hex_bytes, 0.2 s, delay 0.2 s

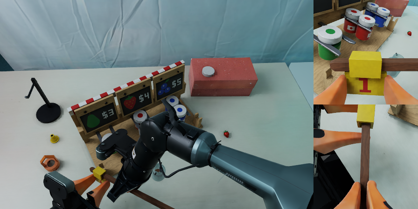R -71 571 180, -35 92 -16, 54 34 77, 10. L -153 622 206, 55 36 76, 84 -25 -49, 43. Camera 746, 0 80 60, 100 0 0

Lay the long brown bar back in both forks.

8208177FF8048237C9FFF8298088078647FA81FFFF
